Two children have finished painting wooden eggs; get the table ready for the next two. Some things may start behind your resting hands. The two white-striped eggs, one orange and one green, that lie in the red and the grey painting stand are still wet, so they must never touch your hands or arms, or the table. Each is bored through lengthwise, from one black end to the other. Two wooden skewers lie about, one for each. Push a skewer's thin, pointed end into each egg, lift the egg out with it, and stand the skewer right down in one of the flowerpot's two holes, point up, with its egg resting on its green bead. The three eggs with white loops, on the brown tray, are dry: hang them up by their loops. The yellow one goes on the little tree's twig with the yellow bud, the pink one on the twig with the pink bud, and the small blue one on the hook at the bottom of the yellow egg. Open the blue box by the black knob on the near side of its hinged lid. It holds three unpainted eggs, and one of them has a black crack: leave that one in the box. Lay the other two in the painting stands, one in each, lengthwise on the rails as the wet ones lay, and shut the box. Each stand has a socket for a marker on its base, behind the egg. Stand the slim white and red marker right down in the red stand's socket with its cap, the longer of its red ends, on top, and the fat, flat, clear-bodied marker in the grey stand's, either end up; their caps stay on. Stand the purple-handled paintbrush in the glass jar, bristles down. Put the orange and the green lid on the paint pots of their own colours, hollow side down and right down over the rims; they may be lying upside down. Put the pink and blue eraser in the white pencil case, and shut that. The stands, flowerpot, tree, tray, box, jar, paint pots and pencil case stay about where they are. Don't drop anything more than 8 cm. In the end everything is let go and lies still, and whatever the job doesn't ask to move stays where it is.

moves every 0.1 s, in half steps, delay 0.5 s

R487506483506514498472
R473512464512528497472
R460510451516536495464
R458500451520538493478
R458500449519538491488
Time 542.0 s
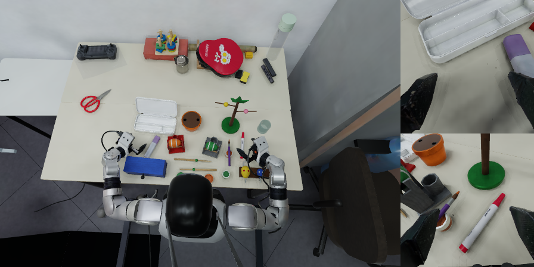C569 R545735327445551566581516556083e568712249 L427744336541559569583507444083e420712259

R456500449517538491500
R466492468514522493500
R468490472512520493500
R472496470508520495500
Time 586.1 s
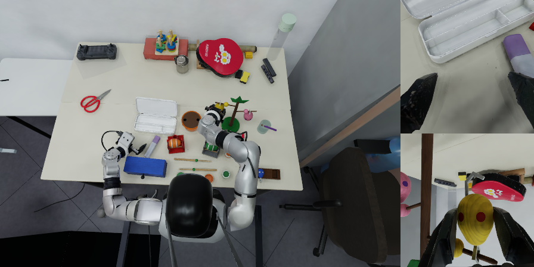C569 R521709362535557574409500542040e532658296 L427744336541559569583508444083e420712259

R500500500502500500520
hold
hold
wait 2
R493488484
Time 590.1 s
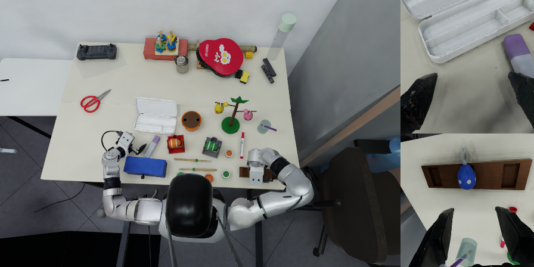C569 R563734302529596504405528512050e571661270 L427744336541559569583508444083e420712259

R499508486494494500500e506512498
R497506490e506512496
R494500496
R492498501
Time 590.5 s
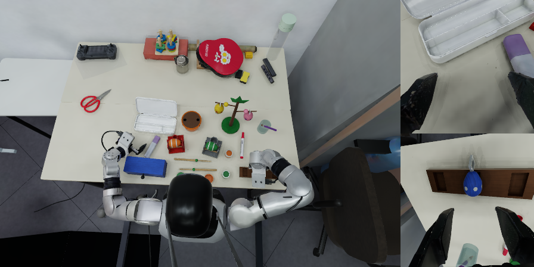C569 R566735300530595503405530510050e571662269 L427744336541559569583508444083e420712259

R492500497
R492500497
R494502494
R496502496
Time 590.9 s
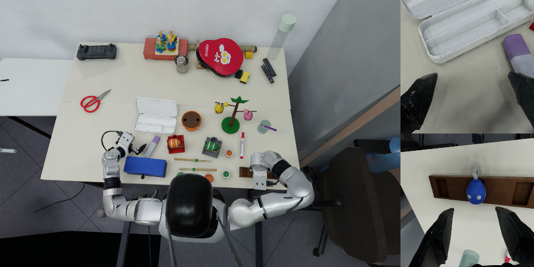C569 R567737299531595501405531509050e572663268 L427744336541559569583508444083e420712259

R498502498
R498500498
hold
hold
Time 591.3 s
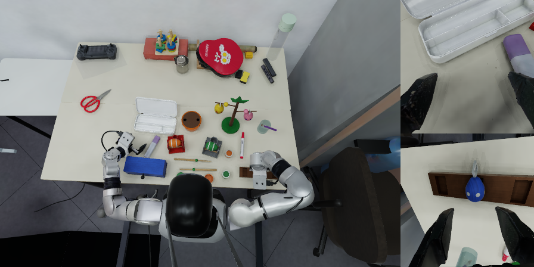C569 R566737299531595502405531507050e572663269 L427744336541559569583508444083e420712259

hold
hold
R504518500
R510536499
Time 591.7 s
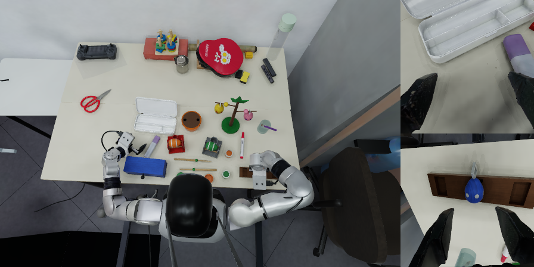C569 R566737299531595502405530506050e572664269 L427744336541559569583508444083e420712259

R516546501
R520548505
R516538505
R515528507
R510516505
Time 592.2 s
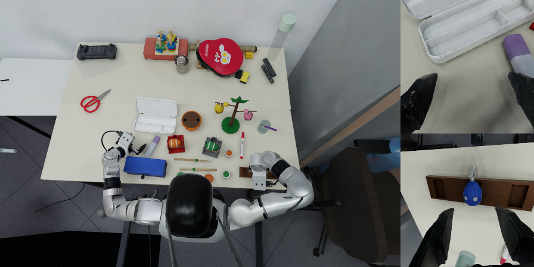C569 R566739298529596500405529506050e572664269 L427744336541559569583508444083e420712259

R508512503
R506508502500500498460
R506504502500500498460
R506502500500500498464
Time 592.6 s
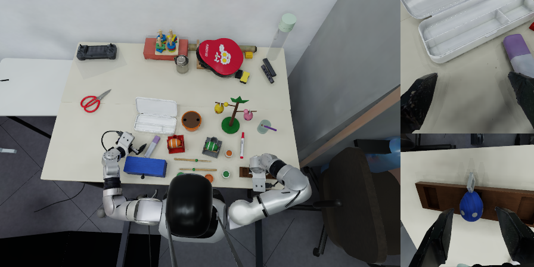C569 R567746297529596500405529505050e572666272 L427744336541559569583508444083e420712259

R504502500500500500472
R504502500500500500472
R504502500500500500472
R502488500
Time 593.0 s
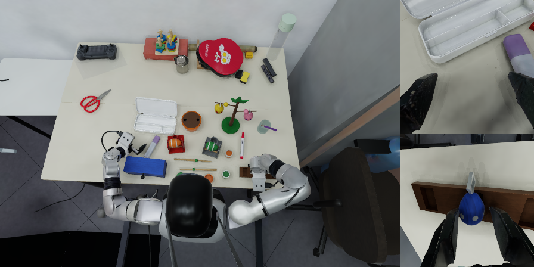C569 R568748298530595501405530506033e571667273 L427744336541559569583508444083e420712259

R502472500
R502460498
R502460494
R500474494
R500490496
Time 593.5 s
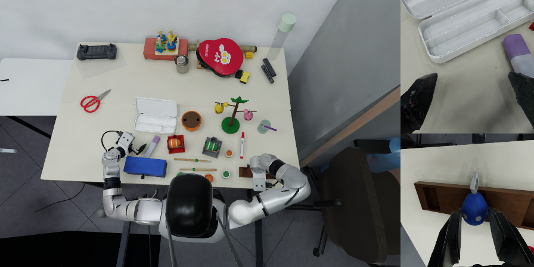C569 R568748298530595501405530506029e571667273 L427744336541559569583508444083e420712259

hold
hold
hold
R484492507499512510490
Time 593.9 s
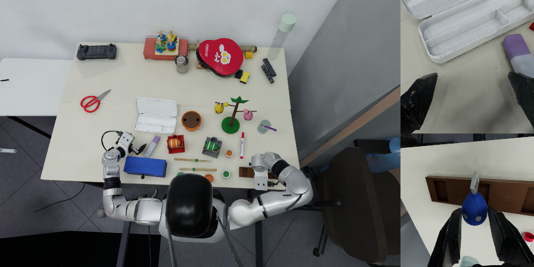C569 R569741299531595502405531507029e572665270 L427744336541559569583508444083e420712259

R469484514497526518490
R460480523500536524490
R458480525500540526490
R462482525502540526490
R462482529504542526490
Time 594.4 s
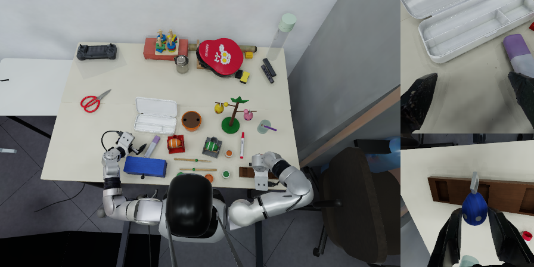C569 R568741298530595501405530507029e572665269 L427744336541559569583508444083e420712259

R464482529504542526490
R464482529504540528490
R466482529504540528490
R464482529504540528490
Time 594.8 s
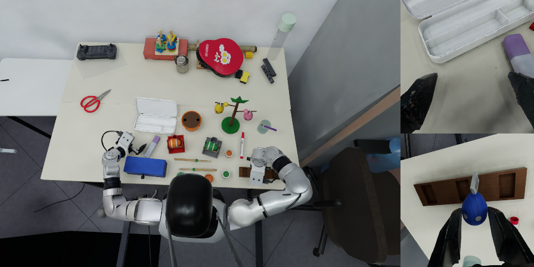C569 R562738300517598494405517524029e571664271 L427744336541559569583508444083e420712259

R466480529502540528490
R466480529502540528490
R466480529502540528490
R466480529502540528490
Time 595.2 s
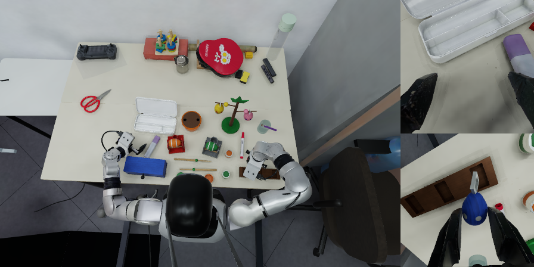C569 R556736304500600493412503547029e571664272 L427744336541559569583508444083e420712259

R466478529502542528490
R468476526502542528490
R466476527500540530490
R466474527500538530490
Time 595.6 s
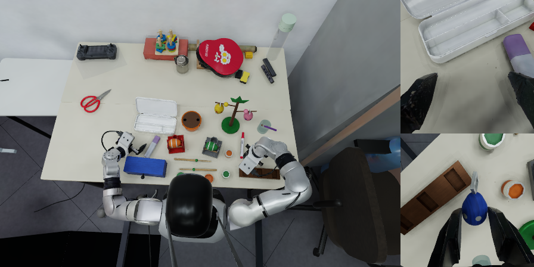C569 R549733307483598495424491565029e571664272 L427744336541559569583508444083e420712259

R464474529500538530490e507510491
R466474529500540530490e507510489
R464472531500538530490
R462468535502538528490
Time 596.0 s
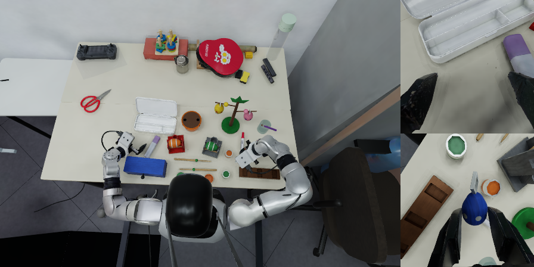C569 R544731310468595500444481581029e571664271 L427744336541559569583508444083e420712259

R466472533500538528490
R466474533498538530490
R468476534498538530490
R468478534498540530490
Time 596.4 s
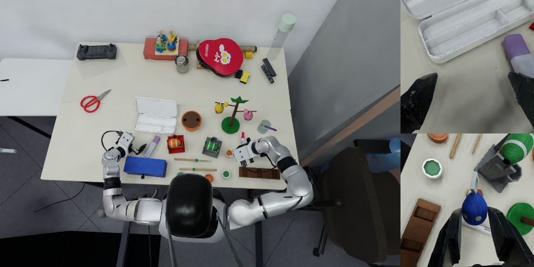C569 R537728313453588507467475591029e572665269 L427744336541559569583508444083e420712259

R469482536498538528490
R467484539498538528490
R469486542500538528490
R469486544500538530490
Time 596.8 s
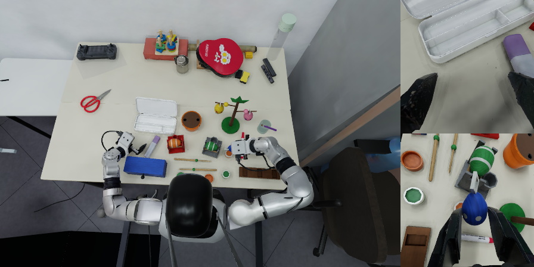C569 R531724318442579518492473596029e572665269 L427744336541559569583508444083e420712259

R471490546500538530490
R471492548500538530490
R472492552502540530490
R472492554504538530490
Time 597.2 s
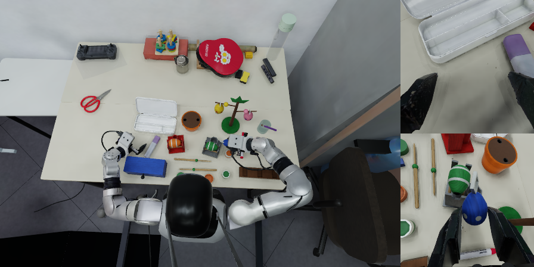C569 R525722324435570530518476595029e572666270 L427744336541559569583508444083e420712259

R474492558506538530490
R474494562506538530490
R479496566508540529490e488540533
R479496568508540529490e484548533
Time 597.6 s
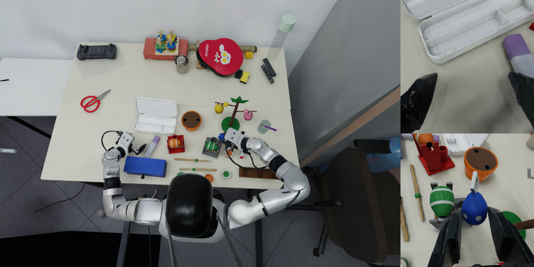C569 R519722331433560544543483589029e571667274 L427744336541559569583508444083e420712259

R481492574512540529490
R479488572514536527490
R490486555511526519490
R497488546509522515490
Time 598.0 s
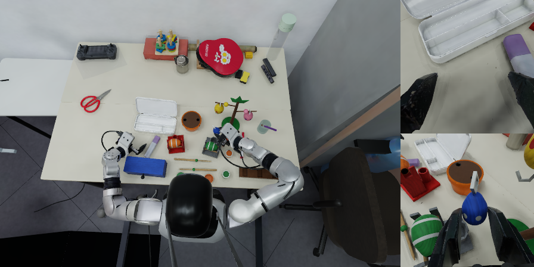C569 R514725339435549558563492577029e569672280 L427744336541559569583508444083e420712259

R499490542509520513490
R493492539509518515490
R499488536509518511490
R498486530509514509490
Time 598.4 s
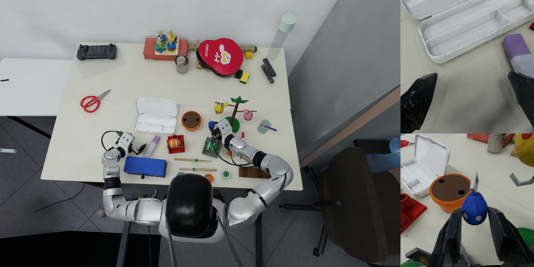C569 R509728349442539572578502562029e565681286 L427744336541559569583508444083e420712259

R500486524509510507490
R509486515506506504490
R515482511506502502490
R519482507e513504487
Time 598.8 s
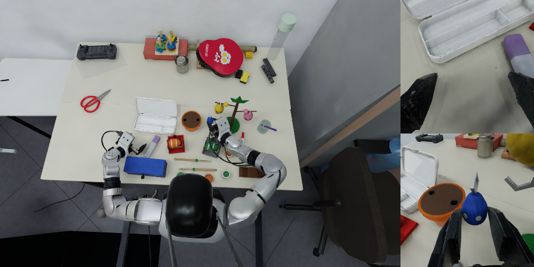C569 R507729355448533578584507553029e562686289 L427744336541559569583508444083e420712259

R517484507e513506487
R510486505
R501480508506500500490
R500484506
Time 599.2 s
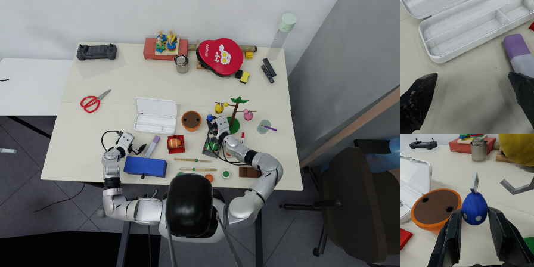C569 R507730357451530582587509549029e560688290 L427744336541559569583508444083e420712259

R502486506
R502486506
R502486506
R500488506
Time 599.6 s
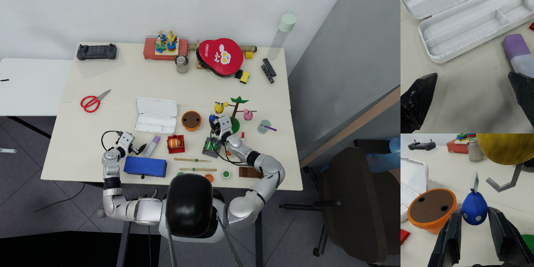C569 R510729357451530582587510548029e562689288 L427744336541559569583508444083e420712259

R498490504
R500494502
R500496502
hold
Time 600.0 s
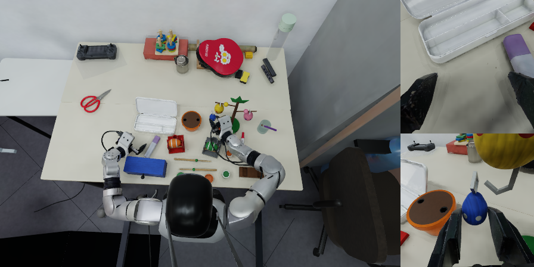C569 R510729358452529582587510548029e562689288 L427744336541559569583508444083e420712259

hold
hold
hold
R504498500504502502490
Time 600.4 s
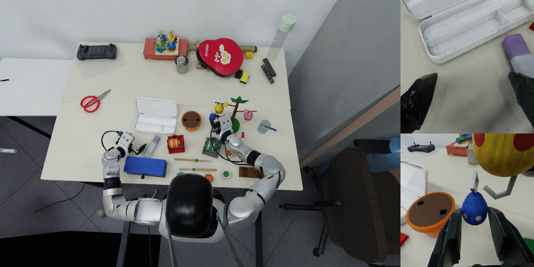C569 R510728358452529583587509548029e562689288 L427744336541559569583508444083e420712259

R508498497506504502490
R512498497508506503490
R514500497506506504490
R514504497504504502490
R514508497
R510508497
R512512497
R514514497
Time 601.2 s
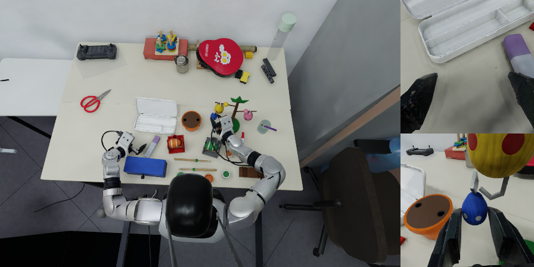C569 R512727359453525585588508546029e563690287 L427744336541559569583508444083e420712259

R514512497
R512514497
R510518497
R508516497
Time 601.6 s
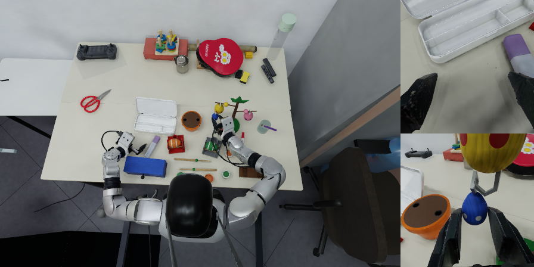C569 R513727358454523586589508545029e563690287 L427744336541559569583508444083e420712259

R502512496
R500508496
R500508496
R500508496
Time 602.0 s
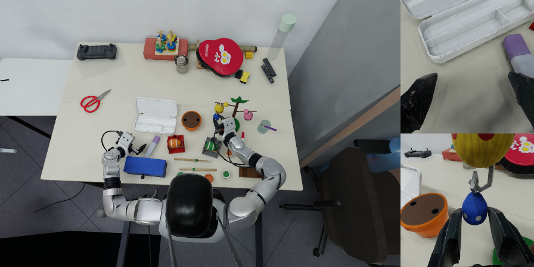C569 R515728358454523586589508545029e563691286 L427744336541559569583508444083e420712259

R500508496
R500508496
R500504498
R500502498
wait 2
